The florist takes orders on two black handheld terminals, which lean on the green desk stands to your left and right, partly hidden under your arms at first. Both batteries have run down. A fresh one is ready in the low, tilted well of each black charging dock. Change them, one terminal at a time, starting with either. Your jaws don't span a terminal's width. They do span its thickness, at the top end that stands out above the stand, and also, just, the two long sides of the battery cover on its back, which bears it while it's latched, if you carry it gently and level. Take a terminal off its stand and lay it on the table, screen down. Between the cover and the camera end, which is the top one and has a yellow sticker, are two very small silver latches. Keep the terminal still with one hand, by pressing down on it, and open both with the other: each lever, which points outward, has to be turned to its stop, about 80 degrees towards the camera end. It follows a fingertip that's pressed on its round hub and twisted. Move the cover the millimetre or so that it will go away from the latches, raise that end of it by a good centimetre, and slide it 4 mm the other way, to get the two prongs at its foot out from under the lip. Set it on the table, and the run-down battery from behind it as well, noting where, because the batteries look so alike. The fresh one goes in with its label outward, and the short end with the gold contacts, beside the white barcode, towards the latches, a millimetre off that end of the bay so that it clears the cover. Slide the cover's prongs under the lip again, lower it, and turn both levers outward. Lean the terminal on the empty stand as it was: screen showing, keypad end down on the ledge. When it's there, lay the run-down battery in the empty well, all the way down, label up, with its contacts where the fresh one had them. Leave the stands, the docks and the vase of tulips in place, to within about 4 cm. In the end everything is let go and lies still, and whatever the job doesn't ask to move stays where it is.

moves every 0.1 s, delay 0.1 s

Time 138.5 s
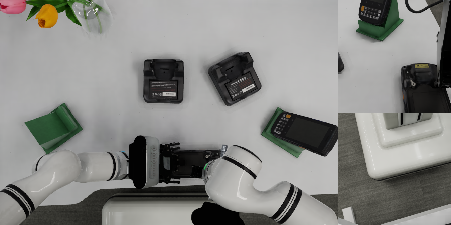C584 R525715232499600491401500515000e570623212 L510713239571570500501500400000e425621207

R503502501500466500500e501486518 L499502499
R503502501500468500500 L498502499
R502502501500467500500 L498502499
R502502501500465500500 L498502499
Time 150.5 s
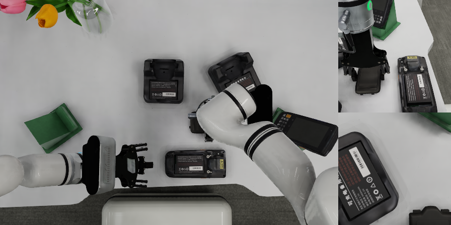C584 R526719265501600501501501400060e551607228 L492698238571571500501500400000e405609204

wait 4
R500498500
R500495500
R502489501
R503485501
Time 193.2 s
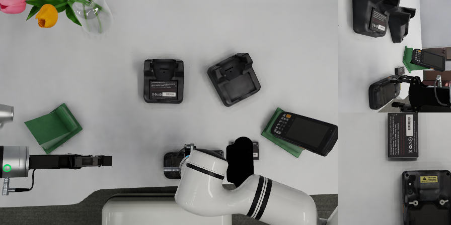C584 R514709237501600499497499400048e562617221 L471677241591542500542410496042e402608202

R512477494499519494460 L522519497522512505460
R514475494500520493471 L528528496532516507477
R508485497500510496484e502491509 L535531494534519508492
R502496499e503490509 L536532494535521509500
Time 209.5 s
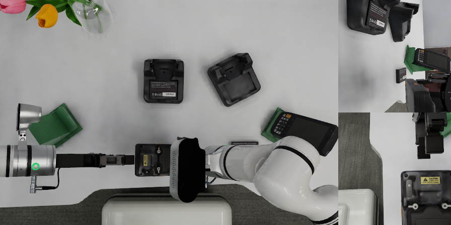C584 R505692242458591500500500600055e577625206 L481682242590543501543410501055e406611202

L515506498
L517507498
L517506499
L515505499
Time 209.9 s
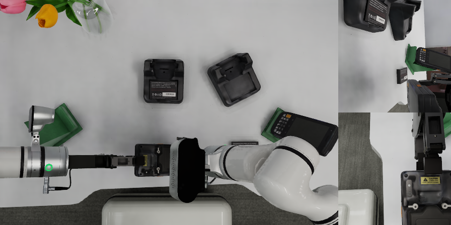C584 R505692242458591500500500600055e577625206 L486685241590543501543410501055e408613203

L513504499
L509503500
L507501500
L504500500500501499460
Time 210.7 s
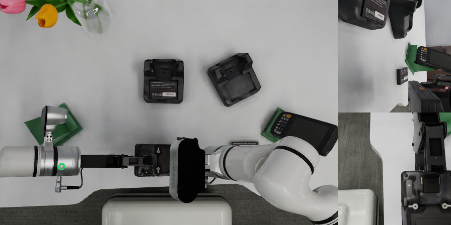C584 R505692242458591500500500600055e577625206 L490687241591542500542409501032e411615204

L502499500500500499469
L502499500
L502499500
hold
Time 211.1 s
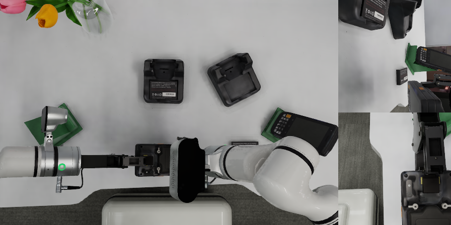C584 R506692242458591500500500600055e577625206 L490687241591542500542409501032e411615204

hold
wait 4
R500499501500500500514
R500499501500500500507
R499499500500500501505
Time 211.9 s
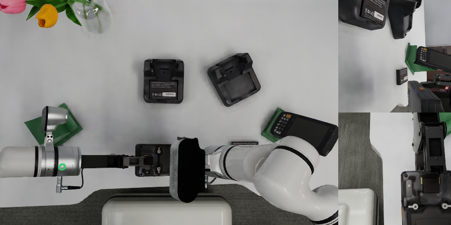C584 R505692242458591500500500600057e577625206 L491687241591542500542409500032e411615204

R503502501
R504502500
R503502500
R502501500
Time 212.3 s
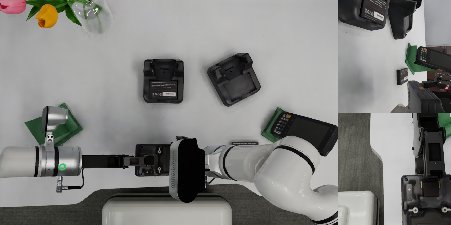C584 R505692242457590500500500600060e577625206 L491687241591542500542409500032e411615204

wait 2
R502498500
R503496500
R504491500 L498499500501501501490
R505487500 L497499501503501501490
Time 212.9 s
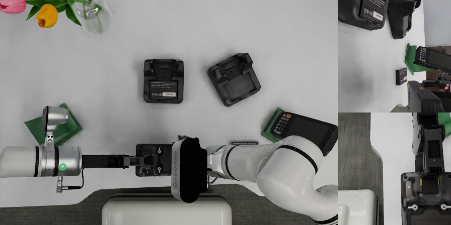C584 R506690242458591500500500600060e579624206 L491686241591542500542409499032e410615203

R509487500503494499496e513490509 L487500503512504503490
R512488501506487497500e515488510 L478500504521507505490
R517496503510477495500 L468499507528509508490
R517503502513468495500 L462499508533511509490
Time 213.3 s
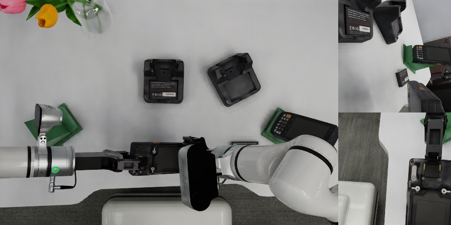C584 R511686242461592500479491597057e583621209 L485685242588547503545417468032e404611200

R519509503515463494500 L459499509534512510490
R520511504516460493500 L460499508532513511490
R519511504514461494500 L461498508532514511490
R518510504512462494500 L461498509532515512490
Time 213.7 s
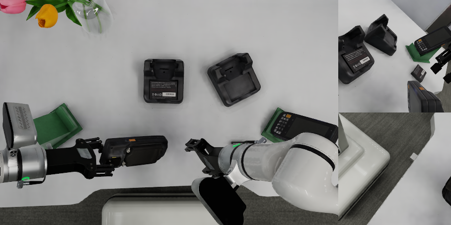C584 R519691243469595499427476564057e588616213 L470682245581557511543453423032e395605193

R519511504512460494500 L463498507529515512490
R518511504512458494500e503492506 L464497507528515512490
R518511504510460494500e501494506 L463498507528517513490
R517511502509461494500 L462498507528518514490
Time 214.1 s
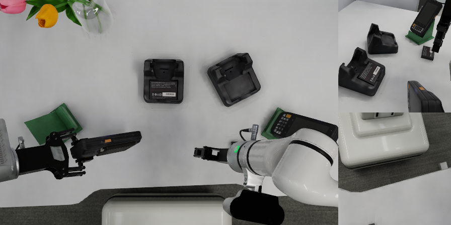C584 R527696244477597499403477503057e590611216 L456680247574565518524500403032e390600186

R518511503509459494500 L462496508528518515490e491493482
R519511504508457494500 L461497507527519516490e493494481
R518511505507459494500 L461498506526520517490
R516510504506461494500 L462497506525521517490
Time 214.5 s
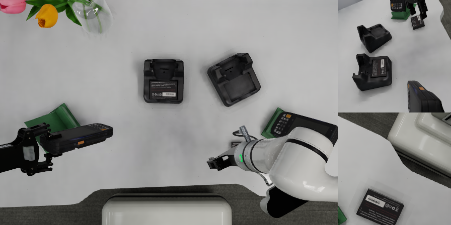C584 R534701245485599499416487447057e590608219 L443678250565572524493537407032e387597181

R516511503504459494500 L462496507525521518490
R517511504504457494500 L461496507524521518490
R517510505503460495500e497497504 L464499506520520517490
R515509504502463495500e497499503 L468501506517517516490
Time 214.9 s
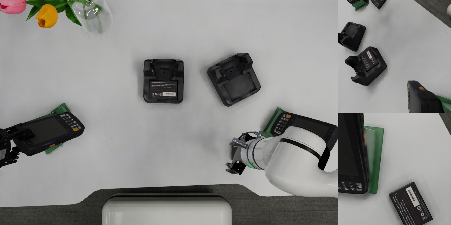C584 R542706246495600499465498406057e589605223 L429676252554578531452559436032e385594176

R510508501501474496500 L479508504511511510490
R504505501501483498500 L487515503506504505490
R500502501500492499500 L495514501502501502490
L497510500
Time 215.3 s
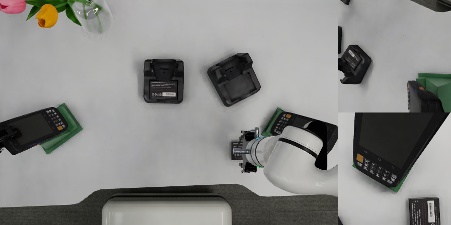C584 R546709247500600500500500400057e588604223 L422680253549580535436560453032e385595174

R498500500 L498505501
R498500499 L499502502
R498500499 L498501502
L497501502
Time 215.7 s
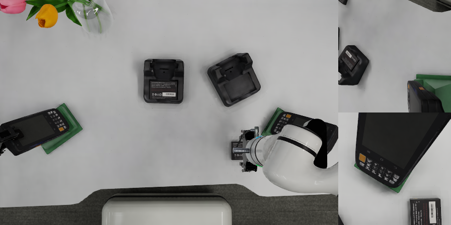C584 R546709247500600500500500400057e588604224 L422681253549580534436560452032e386596174

L497501502
L498501501
L498501501
hold
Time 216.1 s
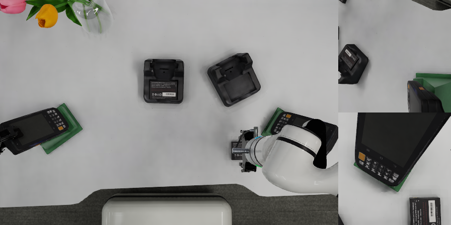C584 R546709247500600500500500400057e588604224 L422682253549580535435560452032e386596174

hold
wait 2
L500501500
L501503500
L501505501
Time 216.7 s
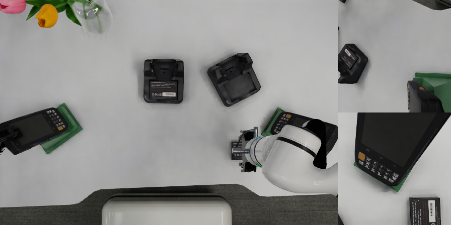C584 R546709247500600500500500400057e588604224 L421682253548580535435560452032e386596175

L501506501
L502505502
L501504501
L501504501
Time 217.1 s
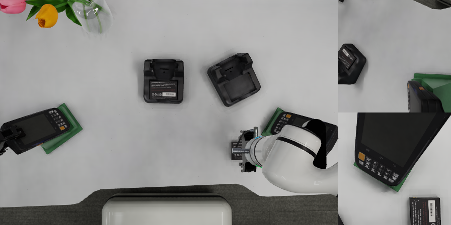C584 R546709247500600500500500400057e588604224 L422684253548580535435560452032e387598175

L501505501
L502505501
L502504502
L502505502
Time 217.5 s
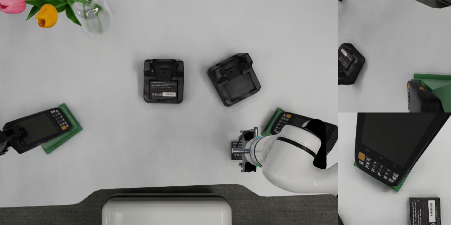C584 R546709247500600500500500400057e588604224 L422686254548580535436560452032e387599176

L501504502
L501503501
L502502501
L502502501
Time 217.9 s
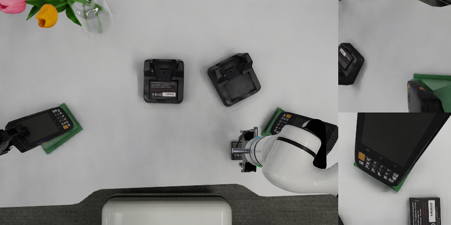C584 R546709247500600500500500400057e588604224 L423688254548580535436560452032e388600176

L500500500
L500500500
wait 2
R501503500 L500500500500500500523
R502506500 L500500500500500500523
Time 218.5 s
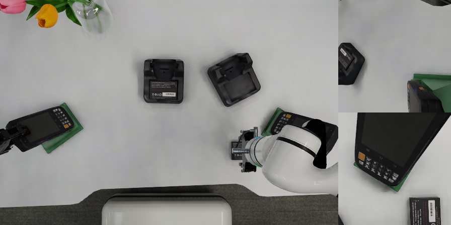C584 R546709247500600500500500400057e588604224 L423688254548580535436560452033e388600176

R504511500 L500500500500500500518
R505514500
R504515499 L498498498
R503514500 L497496498
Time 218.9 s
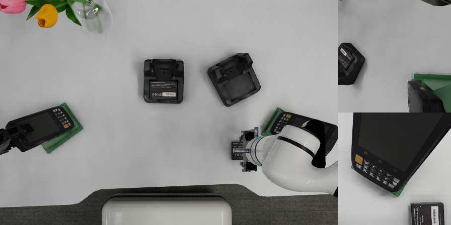C584 R548714247500600500500500400057e587606223 L423687255549580535435560453053e387600176

R501511499 L493492495
R500509500 L491488493
R500507500 L486482490
R501506500 L483478488
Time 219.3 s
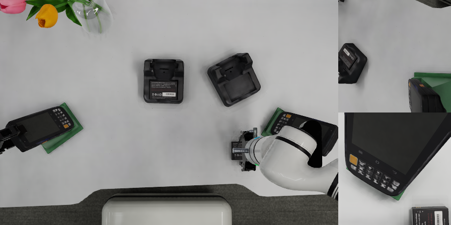C584 R548718247500600500500500400057e586608222 L420681253549580535436560453053e386596174

R501504500 L484482489
R500503500 L489487491
R500502500501500500460 L494494495
R501501500501500500460 L497499497
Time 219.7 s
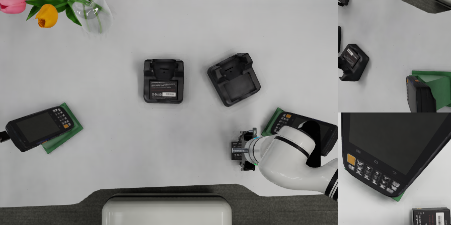C584 R548719247500600500500500400051e585609222 L416676250549580535436560453053e384592171

R501500499500500501460 L499501498
R501500500500500501460 L499501498
R501501500500501500460 L499501498
L499501498
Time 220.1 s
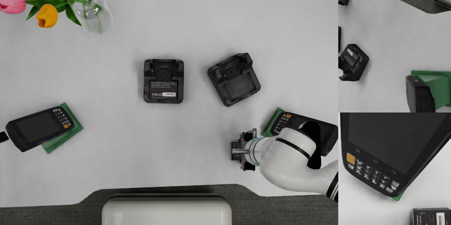C584 R548719247500600500500500400046e586609221 L416675249549580535436560453053e384592171

hold
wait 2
R501496500
R501493500
R501481503500499500490
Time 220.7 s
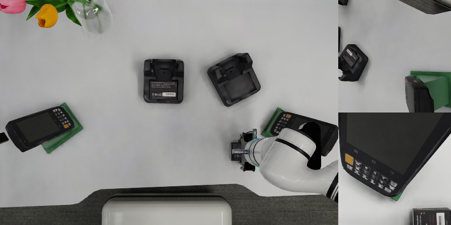C584 R548718246500600500500500400046e586608221 L416676249549580535436560452053e384592170

R501472506501498500490
R501472523504492501490
R501475535506487502490
R499480550509484503490
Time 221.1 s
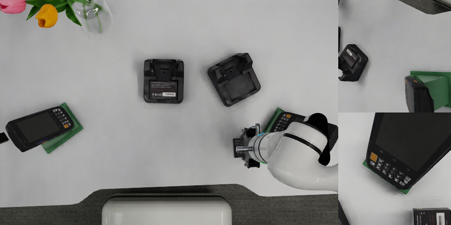C584 R547709251498600502509503400046e589603224 L416676249549580535436560452053e384592170

R499486557511481503490
R499488558511482502490
R498488554510483501490
R497491540508488501490
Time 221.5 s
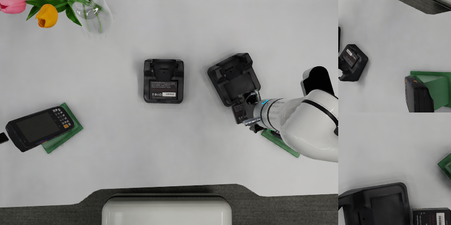C584 R546702276492598517540518410046e587599227 L416676249549580535436560452053e384592170

R496494526505493501490
R497497511502496501490
R497498505e499504498
R498499501
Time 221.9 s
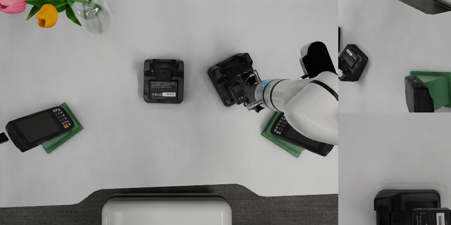C584 R545701282489597520545523414046e585598229 L416676249549580535436560452053e384592170

hold
hold
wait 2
R499502501503500501490
R499505502506501503490
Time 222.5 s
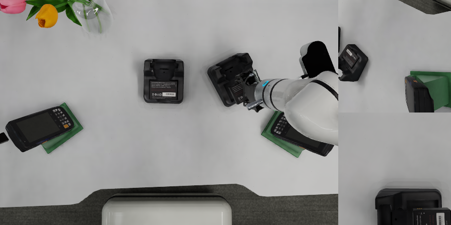C584 R544701283488597522545525414046e587600227 L416676249548580535436560452053e384592170

R502510503507500504490
R503512504508500504490
R502511502505501502490
R500509500
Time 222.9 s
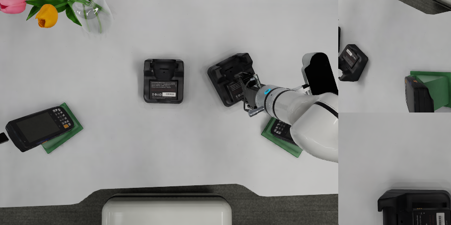C584 R545705284484594531543535417046e590603223 L416676249548580535436560452053e384592170

R498505501
R499503501
hold
hold
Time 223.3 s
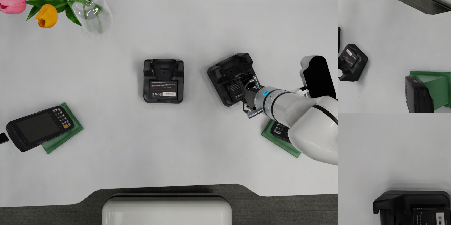C584 R545707284484594531542535416046e589604223 L416676249548580535436560452053e384592170

hold
hold
R499501501
R500501501501499500490
R499502501
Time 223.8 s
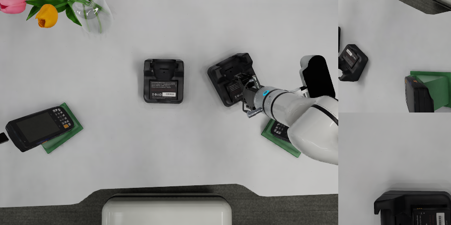C584 R544707284483594531543535417046e589604223 L416676249548580535436560452053e384592170

R500503500
R501503500
R500503500
R501504500
